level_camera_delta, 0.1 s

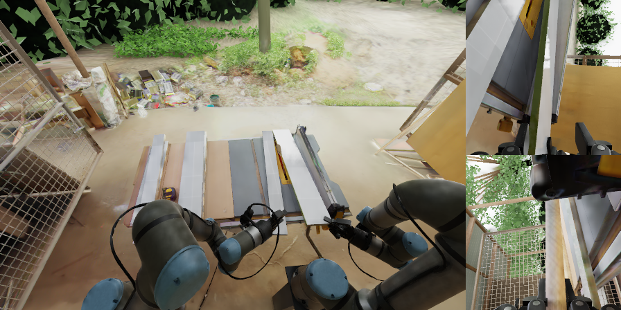R 406 892 367, -82 0 57, -8 99 -12, 17. L 197 828 362, 75 33 58, 24 -94 22, 48. Camera 970, -2 75 66, 100 2 0

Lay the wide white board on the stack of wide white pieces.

R502457507492502509484 L511496573496514501499
